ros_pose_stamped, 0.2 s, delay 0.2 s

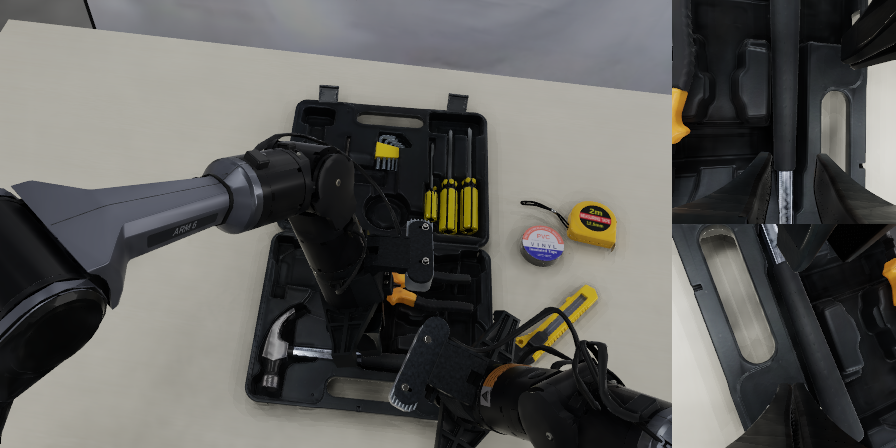R 218 -73 64, 33 33 -89, 92 -33 22, 0. L 259 4 74, -22 -32 -92, -97 -4 24, 23. Camera -7 -2 715, 52 9 -85, 17 -99 0
right_pose: {position: {x: 0.2178, y: -0.0731, z: 0.0641}, orientation: {x: -0.779, y: -0.580, z: -0.237, w: 0.037}}
right_gripper: {position: 0.0000}
left_pose: {position: {x: 0.2587, y: 0.0040, z: 0.0736}, orientation: {x: 0.720, y: -0.665, z: 0.031, w: 0.196}}
left_gripper: {position: 0.0231}

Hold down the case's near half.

right_pose: {position: {x: 0.2178, y: -0.0731, z: 0.0642}, orientation: {x: -0.779, y: -0.579, z: -0.237, w: 0.038}}
left_pose: {position: {x: 0.2577, y: -0.0028, z: 0.0616}, orientation: {x: 0.717, y: -0.666, z: 0.033, w: 0.203}}
left_gripper: {position: 0.0227}
